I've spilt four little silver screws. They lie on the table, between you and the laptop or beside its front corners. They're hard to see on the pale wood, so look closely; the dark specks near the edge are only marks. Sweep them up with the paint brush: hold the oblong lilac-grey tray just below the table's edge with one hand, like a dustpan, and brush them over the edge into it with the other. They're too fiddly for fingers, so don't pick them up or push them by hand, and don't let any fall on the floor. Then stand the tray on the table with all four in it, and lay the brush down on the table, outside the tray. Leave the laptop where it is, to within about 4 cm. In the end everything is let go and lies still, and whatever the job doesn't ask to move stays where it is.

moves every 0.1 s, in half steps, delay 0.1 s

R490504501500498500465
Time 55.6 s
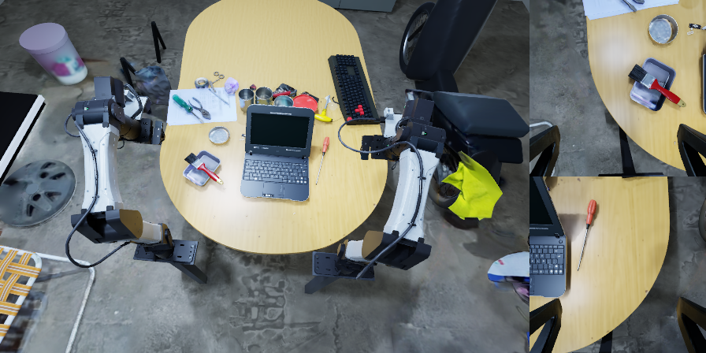C562 R592670363503589546600500493098 L416671377505590543600499491098

R480506503502496500466
R457514508504492501482
R437518510508490503500
R423516512512488502500
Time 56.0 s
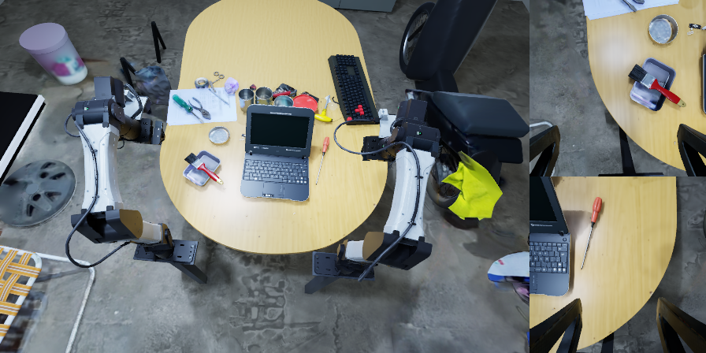C562 R587673363500589545600501497064 L416671377505590543600499491098

R421512514514490502500
R436506517514494502500
R436508519514496502500
R434510521514494502500
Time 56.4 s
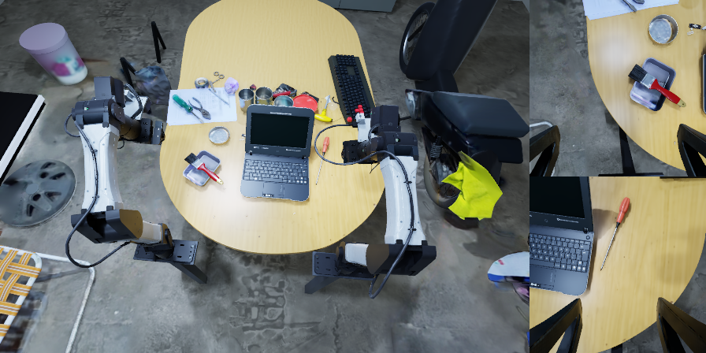C562 R574677365494588547600503507064 L416671377505590543600499491098

R438508516514494502500
R438508518515494504500
R434508521517496504500
R438506518517496504500
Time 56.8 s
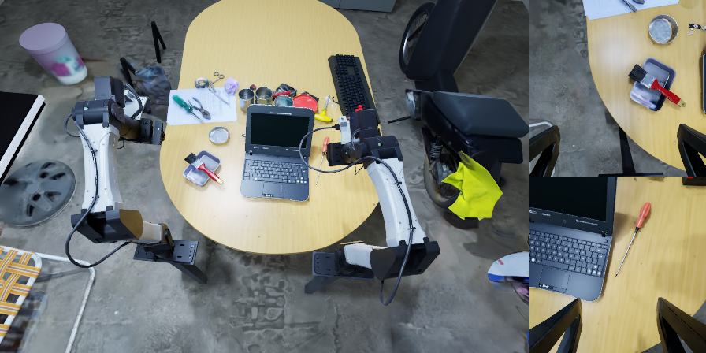C562 R562681367489586549599504514064 L416671377505590543600499491098

R434508521517494504500
R432506523517494504500
R438504522517494504500
R435508525515494506500
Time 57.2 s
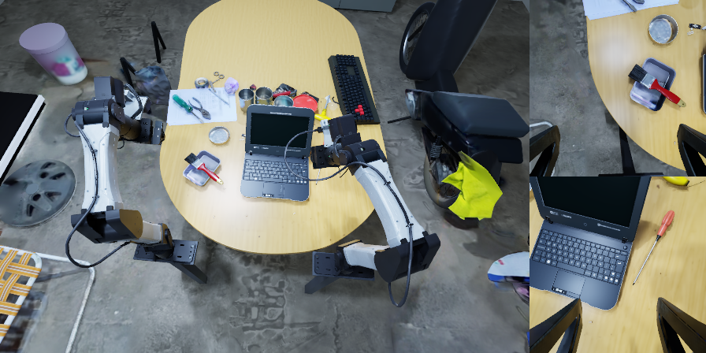C562 R550684368484584552598505522064 L416671377505590543600499491098

R431516527515494504500
R435516525513494504500
R429518526513492504500
R427516530513494504500
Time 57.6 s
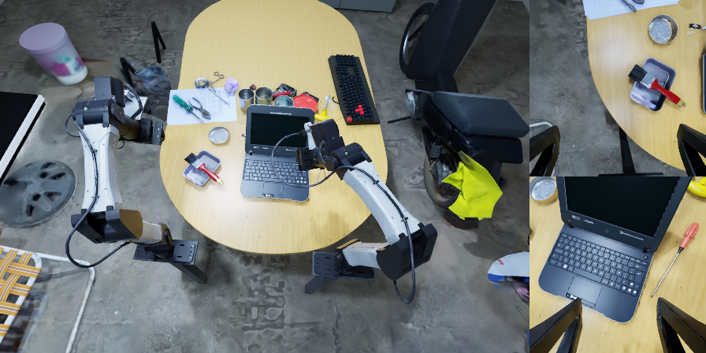C562 R539687370479581555596506528064 L416671377505590543600499491098

R431514527513494504500
R427518528513492504500
R427518526513492504500
R433514525513492504500
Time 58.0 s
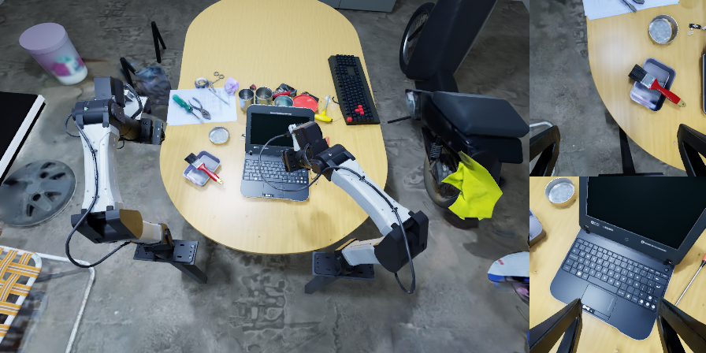C562 R528691372474579556594506535064 L416671377505590543600499491098

R427516526513492504500
R425518526515492506500
R428516524513492506500
R425518524513492506500
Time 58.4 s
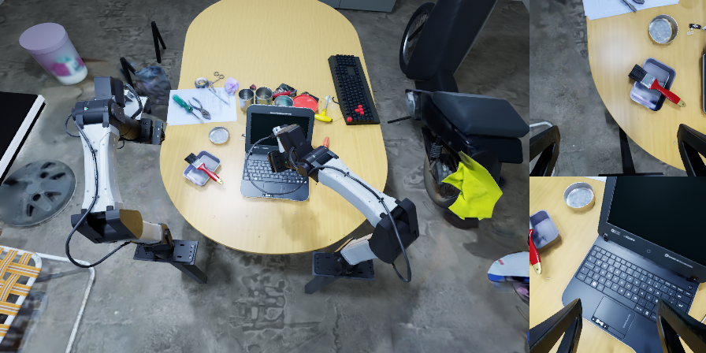C562 R516695374469576557591507542064 L416671377505590543600499491098

R421516527515490506500
R427512524515492506500
R423510524515490506500
R419506527515490506500
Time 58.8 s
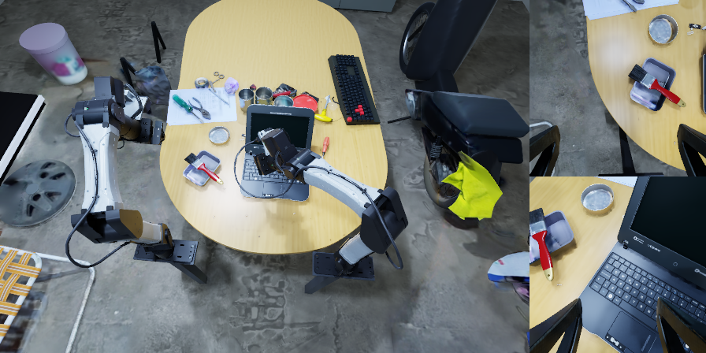C562 R505700376464574557588506548064 L416671377505590543600499491098

R423502528515490506500
R415498529517488508500
R411494530519488510500
R417490529519488510500
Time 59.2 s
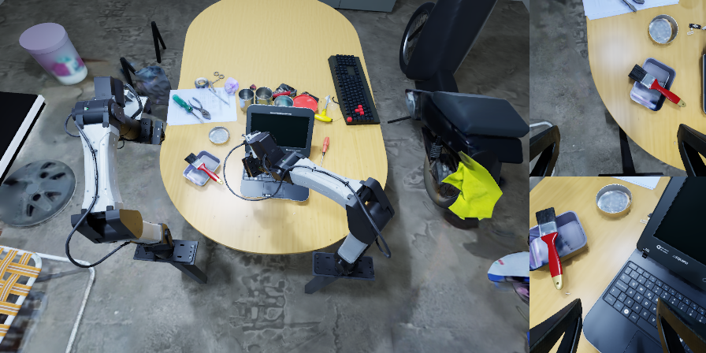C562 R494706378460573556585506553064 L416671377505590543600499491098

R413494528517486510500
R411496528517486510500
R415492527517488510500
R410496524517486510500
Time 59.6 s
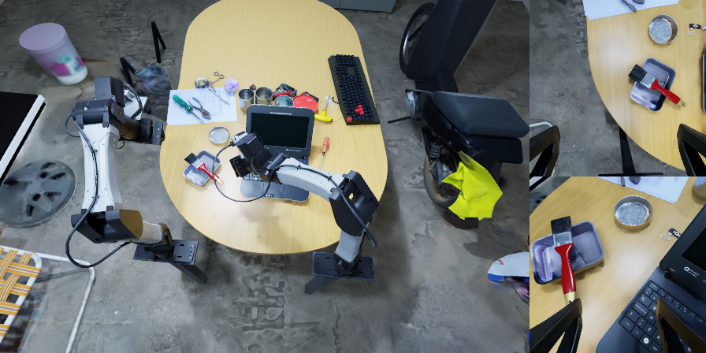C562 R483709381455569556581505558064 L416671377505590543600499491098

R406498523517484508500
R414494523515486508500
R410498522515484508500
R408502520515482510500
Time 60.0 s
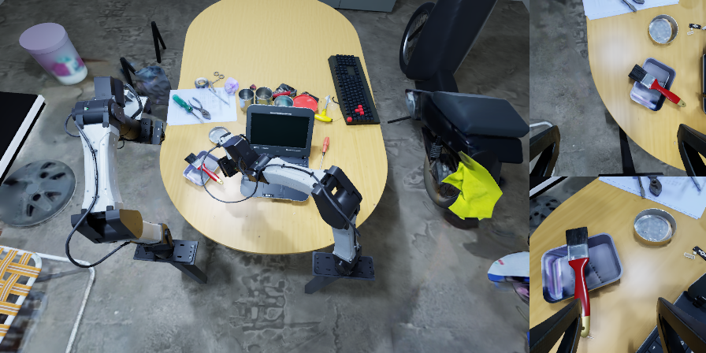C562 R471712383450566556577504564064 L416671377505590543600499491098

R412500518513484510500
R409506516513482508500
R405506515513482508500
R415502513513484508500
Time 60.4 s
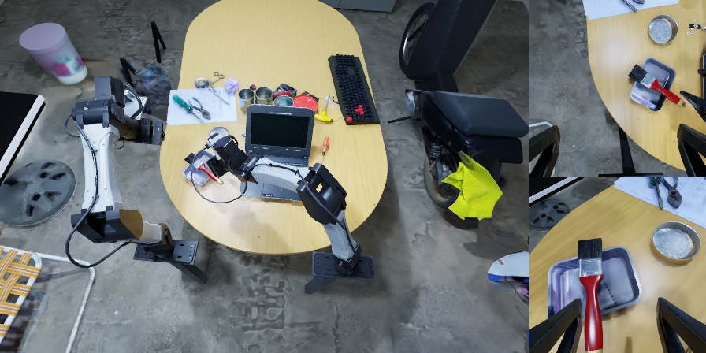C562 R459716386445563556573502569064 L416671377505590543600499491098

R423510512511486509500
R435514511509486507500
R441514512509488507500
R453508508509490507500
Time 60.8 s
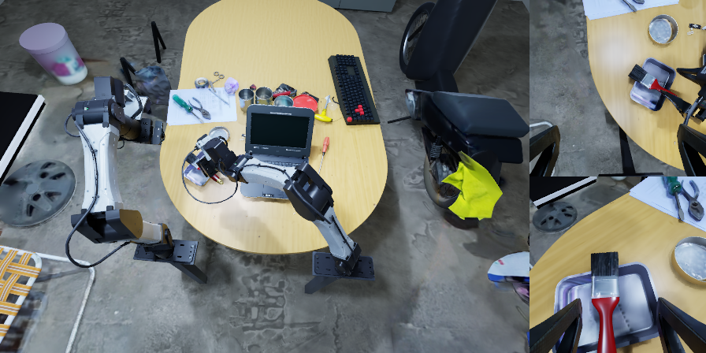C562 R450720388441560554569501573064 L416671377505590543600499491098

R460508505507492505500
R464506505507494505500
R465504507507494507500
R469508506507494505500
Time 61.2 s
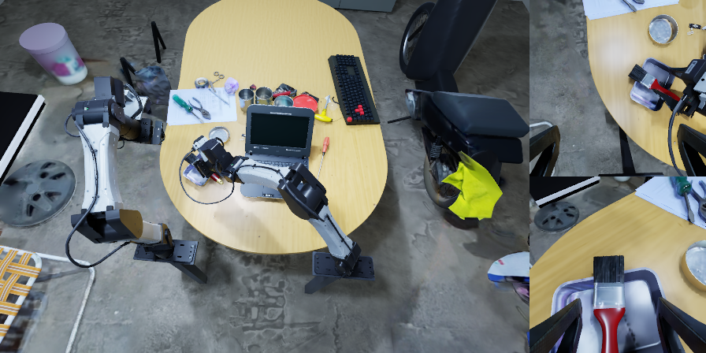C562 R446723389440559554567501574064 L416671377505590543600499491098

R471508506505494505500
R473508506505496505500
R474506503505496505500
R476504503505496505500
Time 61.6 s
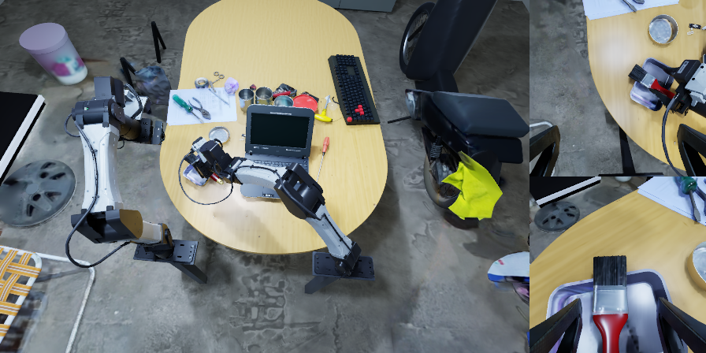C562 R445726390440559554567500575064 L416671377505590543600499491098

R478500503505496505500
R478494503505496505500
R480492501505496505500
R480492501505496505500
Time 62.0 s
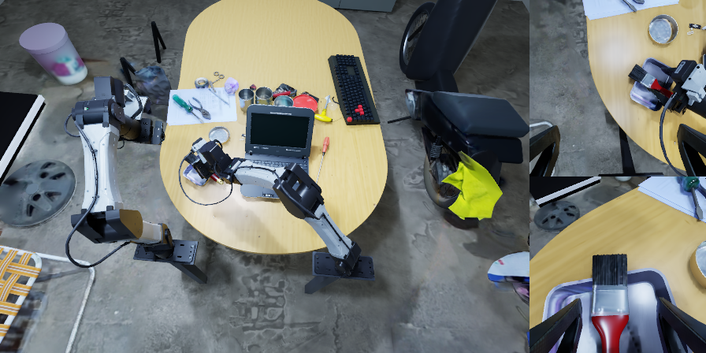C562 R445727390440559554567500575064 L416671377505590543600499491098

R480492501505496505500
R482494500505496505500
R484494500504496503500
R490496499
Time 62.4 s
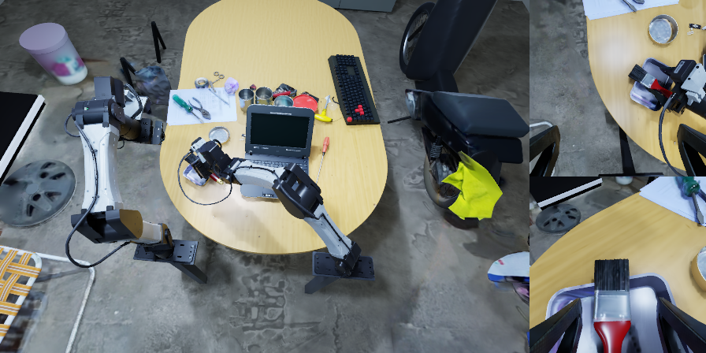C562 R443726390438557554566501575064 L416671377505590543600499491098

R494498499
hold
hold
hold
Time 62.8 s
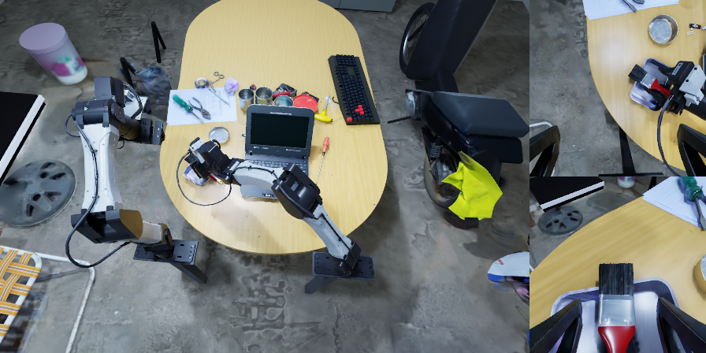C562 R442726390437556554565500576064 L416671377505590543600499491098

hold
R493508505
R485516508
R483524508498498500500
R490530503
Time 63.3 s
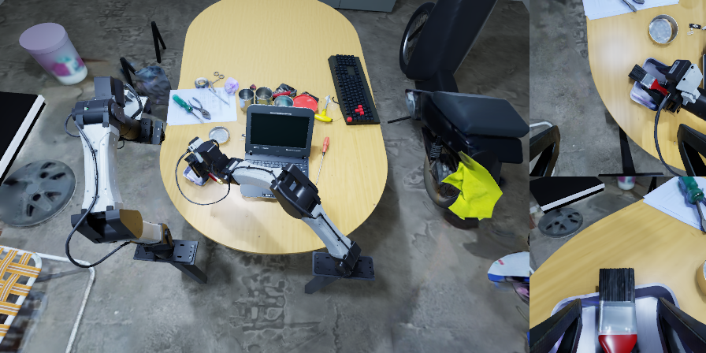C562 R440726391437555554565500576064 L416671377505590543600499491098

R494528499
R494520501
R494510503
R494508503
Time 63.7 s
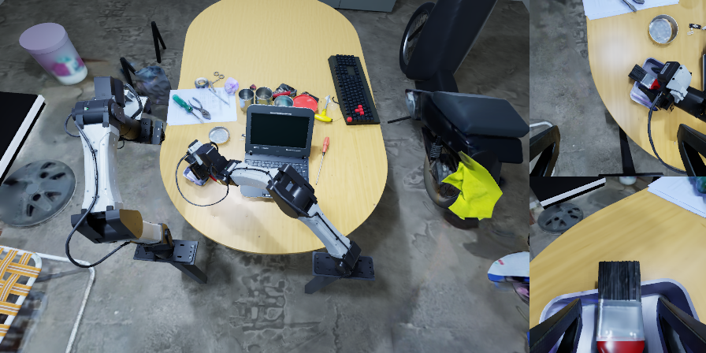C562 R439732391437557553564500577064 L416671377505590543600499491098

R496510501
R496510501
R498508500
R500506500
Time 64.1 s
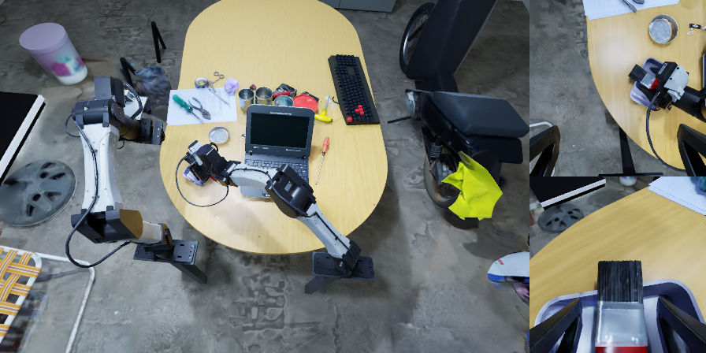C562 R439733392437556553564501577064 L416671377505590543600499491098

hold
hold
hold
hold
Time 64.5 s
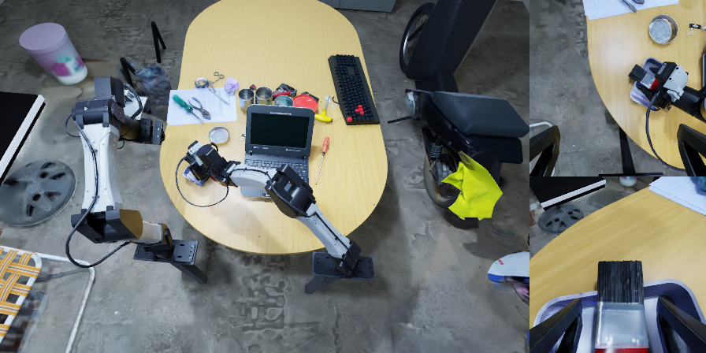C562 R439733392436556553564501577064 L416671377505590543600499491098

R502506498500500498460 L500500500500500500460
R504510497500500498460 L500500500500500500460
R504510497500500498460 L500500500500500500460
R504508497500500498462 L500500500500500500480
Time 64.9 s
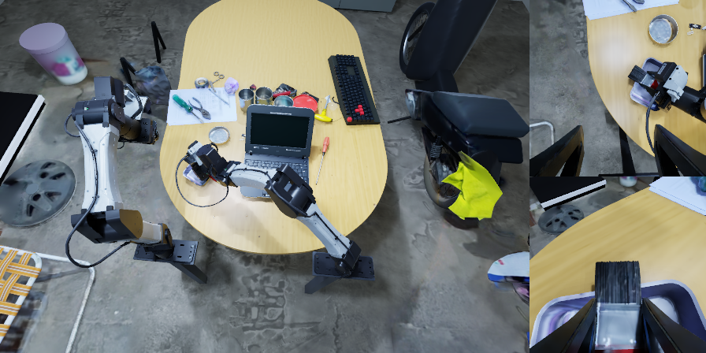C562 R438733392436556553564501577038 L416671377505590543600499491054

R505498495500500498462 L500500500500500500489
R505488495498500498462
R513468490495502495490
R519446487493502493490
R539430475489506489490 L506506499
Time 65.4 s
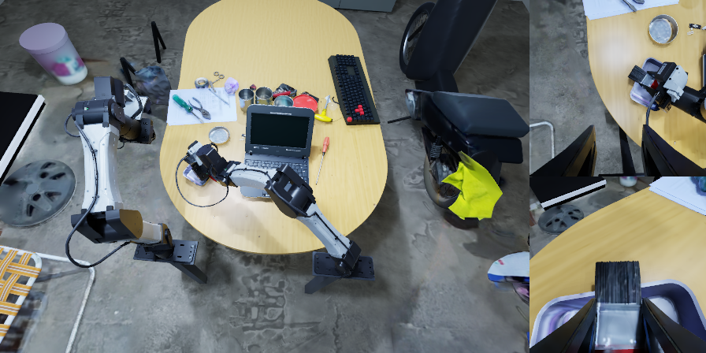C562 R439733392436556553564501577039 L416671377505590543600499491039

R556416464484508486490 L510512499500504502500
R573416454482510486490 L520526497503506504500
R582424449482512486490 L530532496505510505500
R571444458485512490490 L526520497509508505500
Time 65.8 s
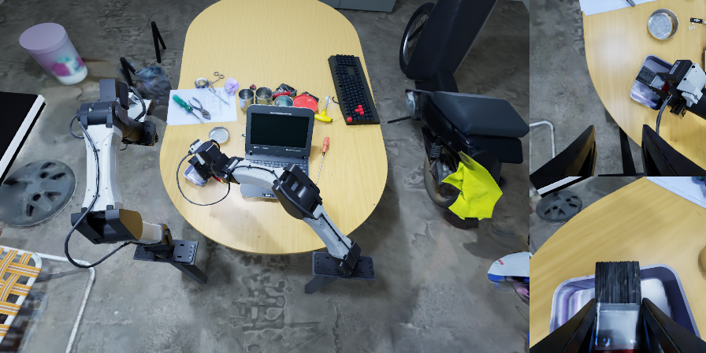C562 R445727387442565549565502576039 L418675377506591541599499488039

R575462458484512488490 L528524500511508507500
R583470455482514484490 L535532503511510507500
R575472460484512486490 L531532502509508505500
R577460459486514488490 L533532506511510507500
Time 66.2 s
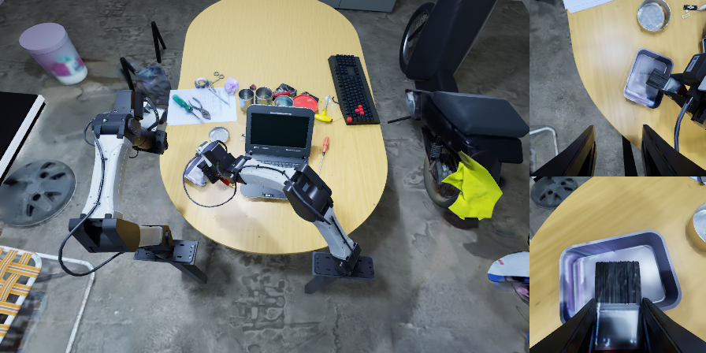C562 R455725380448573544568504573039 L424682375507591541598501480039

R583456457486516488490 L535536507513510506500
R576460464488514487490 L531528506513508506500
R580462461486514486490 L533532506513508506500
R585464456484514486490 L536534509515508506500
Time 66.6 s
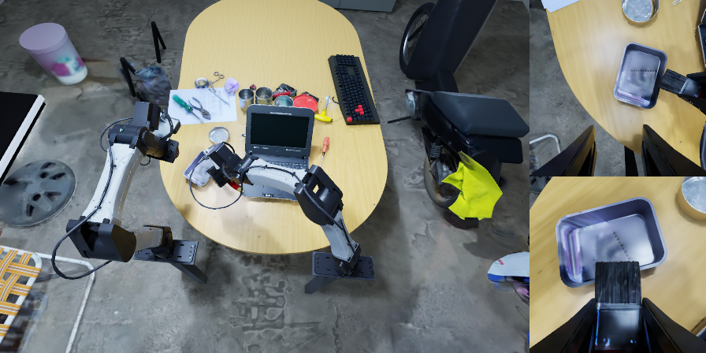C562 R463723374454579541571505570039 L430690374508590542596505473039

R580474461486514486490 L531528508511508507500
R585472458484514484490 L533530508511508507500
R589470458484516484490 L536532511515508506500
R582474463486514486490 L529532508511508505500
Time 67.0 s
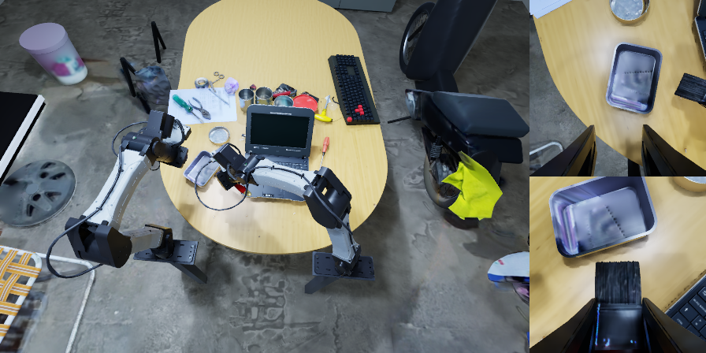C562 R472722369461585536574505567039 L436697374508589544594509466039

R587472456484514484490 L531534506513508504500
R593472453484516484490 L536532511515508504500
R583476459484514484490 L531528508513506504500
R591476456484514484490 L538530509513508504500
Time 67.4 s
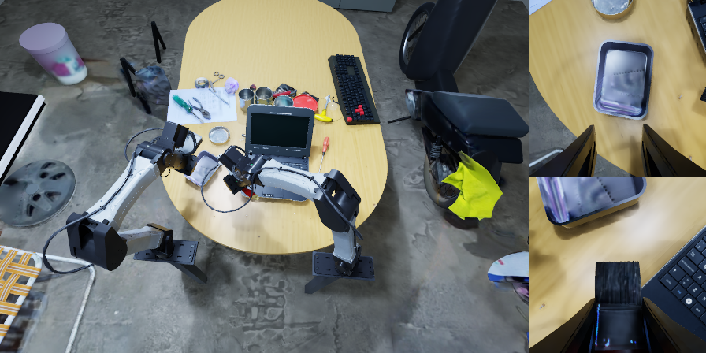C562 R481721362469590531577505564039 L442705373508589545591512459039

R595476453482516482490 L538534513513508506500
R587480458484514484490 L532532510511508505500
R593478455482516482490 L532538510509508505500
R598480451480516483490 L532542514511506505500
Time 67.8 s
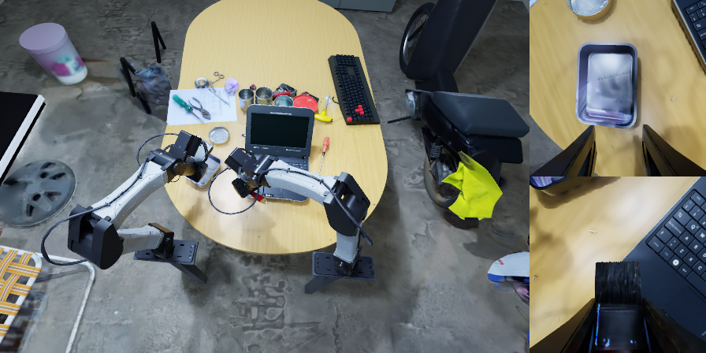C562 R489720357476594526580504561039 L448711372509588547587516453039

R589484456482514484490 L528536512509504505500
R591482454482514484490 L524538513508504503500
R587480454482512484490 L517532518510502501500
R586482452482512484490 L514534516508502501500
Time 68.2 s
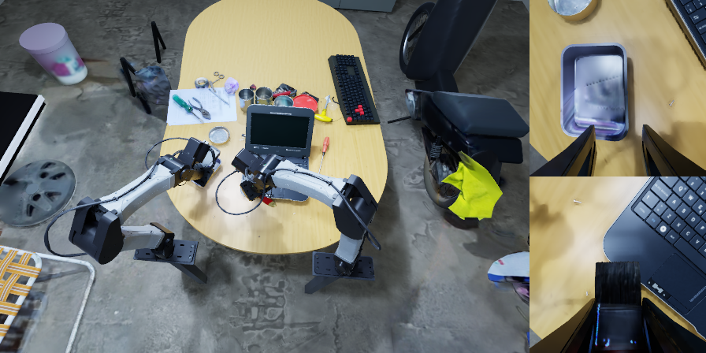C562 R498719352483597520582503557039 L452718373510587548584519450039

R572482462484512486490 L512522513506500501500
R566484465486510488490 L510516515506500501500
R562486468488510487490 L506514515506498501500
R562484468489510489490 L504518512
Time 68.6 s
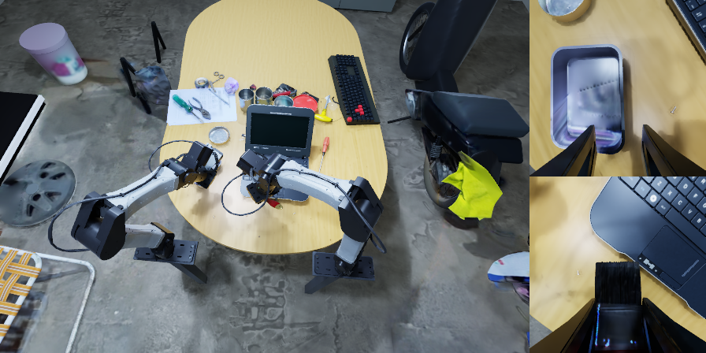C562 R504718348488598515584502554039 L454723374510586550584520449039

R561482470490510489490 L501520508
R557482472491510491490 L501516508
R551484475491508491490 L501512506
R549486475491508491490 L501510506
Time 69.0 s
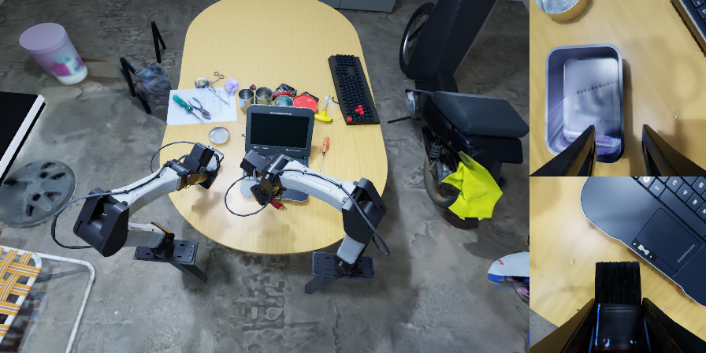C562 R508718346491599512585501553039 L454725375510586550584520449039

R549486475491508491490 L501512506
R551484473491508491490 L499514506
R547484476493508493490 L499512504
R543484478495506495490 L499508504
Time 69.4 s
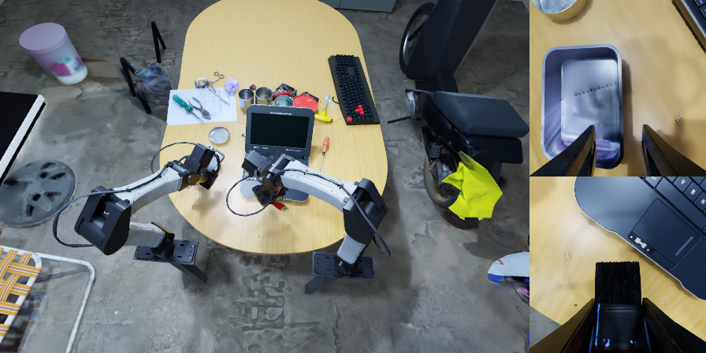C562 R510718345493599510585501552039 L454727375510586550584520449039

R538484483495506495490 L499504504
R536484483495506495490 L498504502
R534484485495506495490 L496504501
R532484486495506495490 L496504501
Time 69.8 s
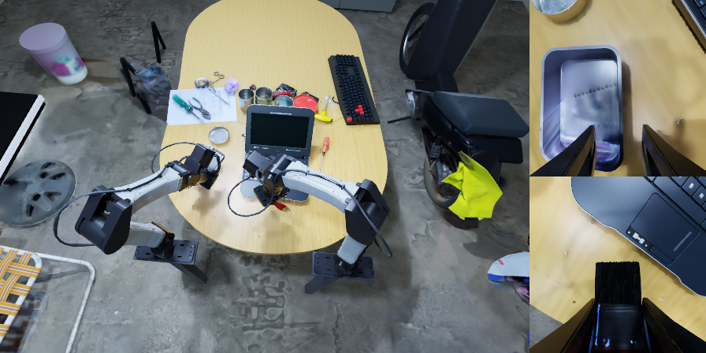C562 R511718344493599509586501552039 L455727375510586551584520449039

R529486488497506496490 L496504501
R521494489
R513500492
R506504497
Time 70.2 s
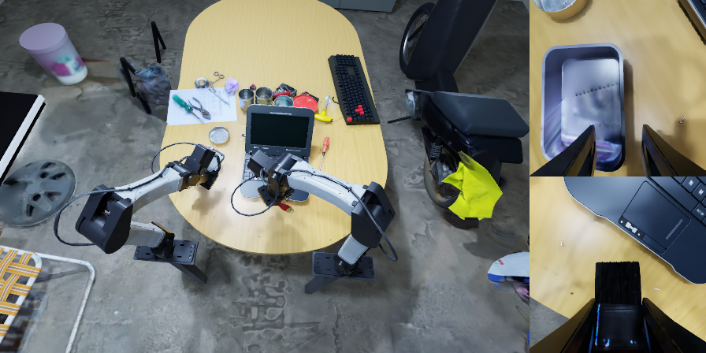C562 R514715342494599508587501550039 L454728376509586551584521450039

hold
hold
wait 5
L505512507
L508526515
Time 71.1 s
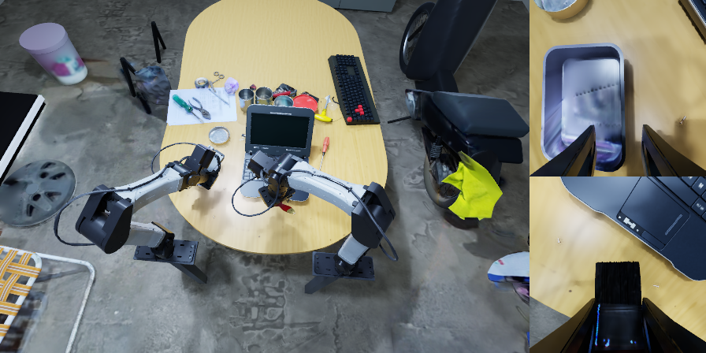C562 R515716342495600508587501549039 L454728376509586551584521450039

L506536517
L504534516
L504522518
L506514517505502495500
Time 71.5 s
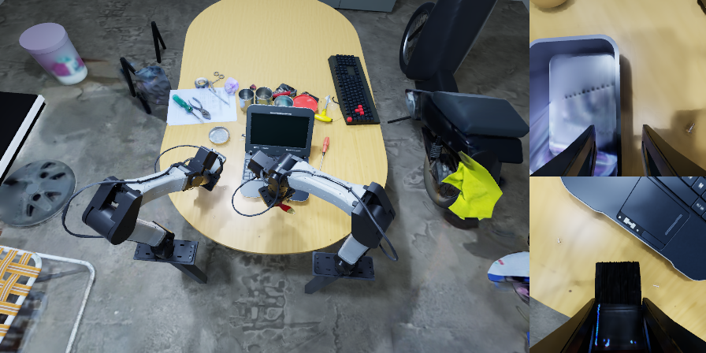C562 R515716342495600508587501549039 L455734377507587549584521450039

L506512517506504497500
L504508512
L501510510
L499510508
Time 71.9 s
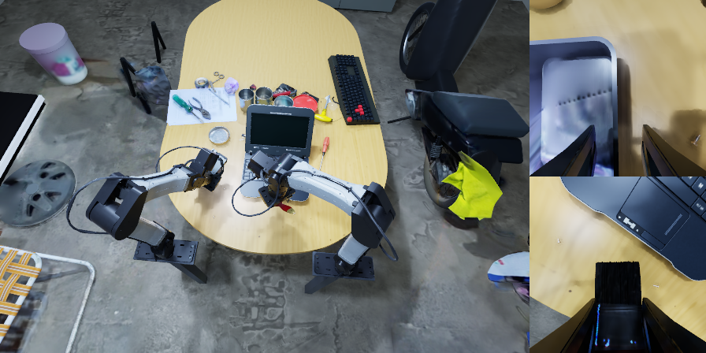C562 R515716342495600508587500549039 L456736378508586551584521450039

L497516508
L497512506
L497506506
L499500506
